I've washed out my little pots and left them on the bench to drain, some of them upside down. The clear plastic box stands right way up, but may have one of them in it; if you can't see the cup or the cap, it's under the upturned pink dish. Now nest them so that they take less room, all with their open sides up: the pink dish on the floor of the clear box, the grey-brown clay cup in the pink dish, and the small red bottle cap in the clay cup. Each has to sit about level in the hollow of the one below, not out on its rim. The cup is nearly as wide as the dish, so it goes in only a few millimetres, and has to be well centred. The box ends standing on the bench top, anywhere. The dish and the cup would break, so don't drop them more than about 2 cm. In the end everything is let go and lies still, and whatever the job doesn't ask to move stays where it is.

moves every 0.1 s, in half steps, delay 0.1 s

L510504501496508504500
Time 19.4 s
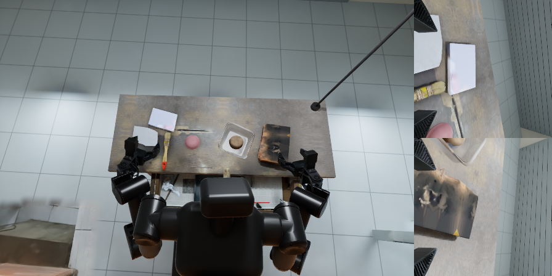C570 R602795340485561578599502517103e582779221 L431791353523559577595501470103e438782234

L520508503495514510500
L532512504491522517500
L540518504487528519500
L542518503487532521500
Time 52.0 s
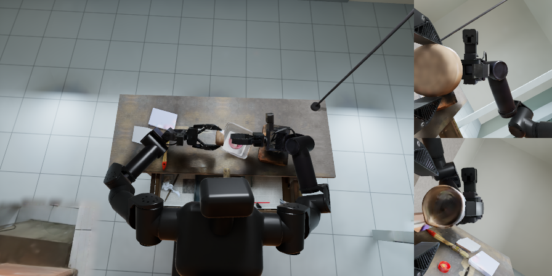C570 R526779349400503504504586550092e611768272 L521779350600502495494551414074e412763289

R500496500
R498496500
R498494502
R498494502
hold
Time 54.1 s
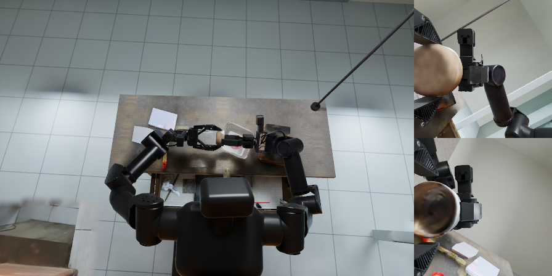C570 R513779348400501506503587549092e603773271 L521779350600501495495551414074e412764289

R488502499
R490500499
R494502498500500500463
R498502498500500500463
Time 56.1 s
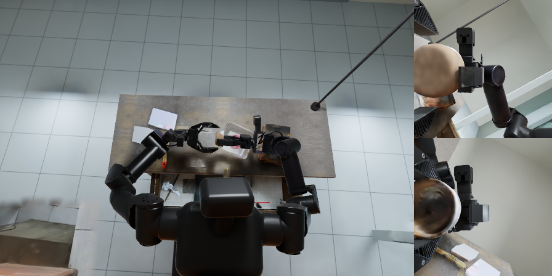C570 R511778347400501505503587549074e602774271 L521779349600500495495550414097e413764289

R504502502
hold
L474500502
L448500503
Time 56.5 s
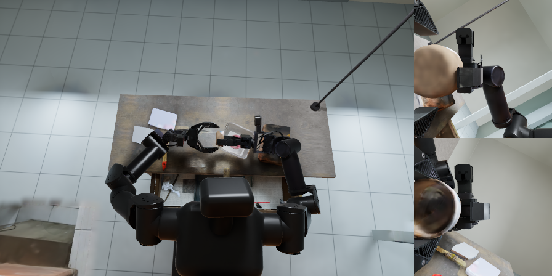C570 R511779347400501506504587549074e602773271 L521779349600500494495550414097e412763289

R506506502504494494490 L430510508499500514500
R512512503509490485490 L428516508499504524500
R519514509515486477490 L444512509502506530500
R520518507516482471490 L467512512502508534500
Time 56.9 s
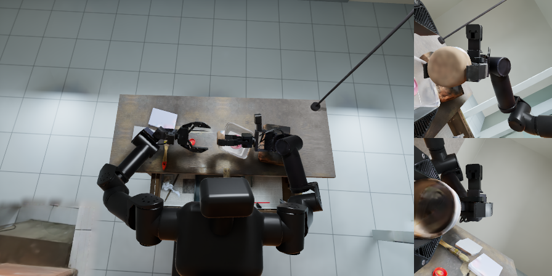C570 R513781348400508501507584553074e604771274 L509782350599511492488549413097e406758288

R523518509516480469490 L478510505502510534493
R525518509516480469490 L482510507502510534493
R525520509518482469490 L484510505502510536492
R525520509518482471490 L486508507504510534495e497480516
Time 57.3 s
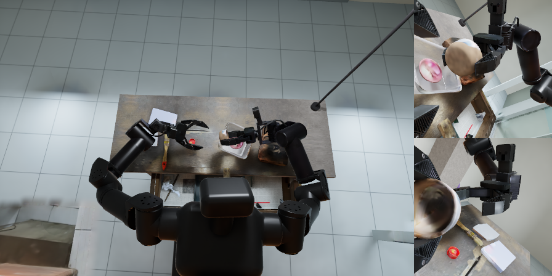C570 R518786349405529491517575564074e609762284 L504785351593535485470543415092e402751291

R524518507516480471490 L486508507504510534495e501484518
R525518509516480469490 L490506509502508532500
R525520511518482469490 L490504507502510532495
R525520509518480469490 L488508505502512534500
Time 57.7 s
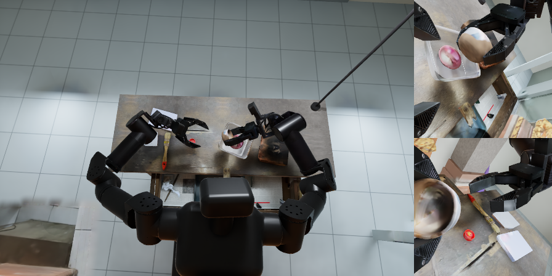C570 R523790351415550483522562575074e612754291 L501789352580557480455534417086e401747295

R524520507518480471490 L488510507504512534495
R525518509518480471490 L490510509504510532500
R525520509516482469490 L490510509506510532495
R525518509516482469490 L488512507506512532500
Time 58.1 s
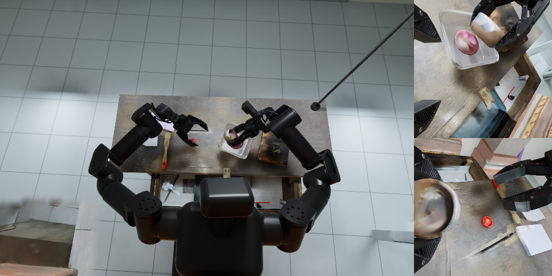C570 R529795352431569480523547585074e613746297 L497793353561575476442522422081e404743301

R525518509516480469490 L488512507506514532494
R525520509518480469490 L486516507508514532495
R525520509518480471490 L485518509510514531492
R522520507516480471490 L483520509512514531494
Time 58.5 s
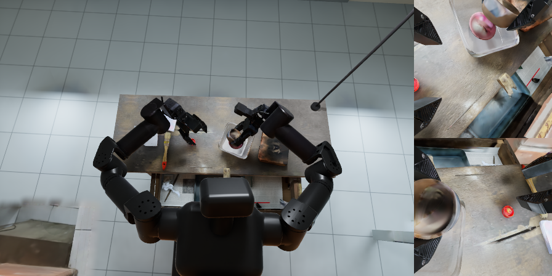C570 R535800354453586482519530594074e612738303 L492797355537590476430509429074e409740308

R525520509516480469490 L483520509514518527492
R522518507516480469490 L481522509516520525494
R524518507516480471490 L477528511517520523491
R522518507516482473490 L479528509519520519493
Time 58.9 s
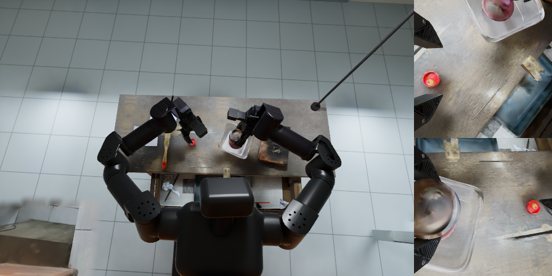C570 R540804356472595487512517598074e611734306 L488801357518597482422503438066e412739311

R514512505511488481490 L486518503513512511495e494480506
R510510503507490486490 L488514503510510507493e492476504
R514510505509490483490 L481512509513512509494
R512510503509490483490 L482514507511512509500
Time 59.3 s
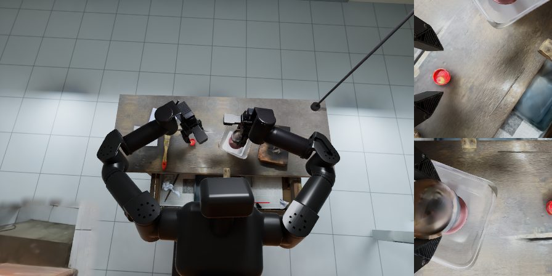C570 R543807357486599493505508600074e609731308 L485806358509599491416502446059e412736312

R508508504507492488490 L488512505508508508500
R504504504506496492490 L492508502506506504500
R504504504504496494490 L494506500504506504500
R504504504504496494490 L492508502504504504500e496486504
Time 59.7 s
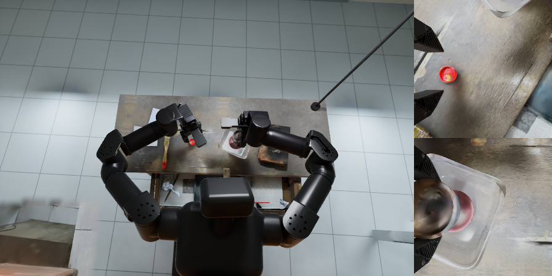C570 R545809358494600497501503600074e608729310 L483808359504600496413501451056e411735312

R506504504506496492490 L492508502504506504500e496484504
R506504504506496492490 L488506505506506506500
R504504502504494494490 L490506505506504506500
R504502502 L496504500
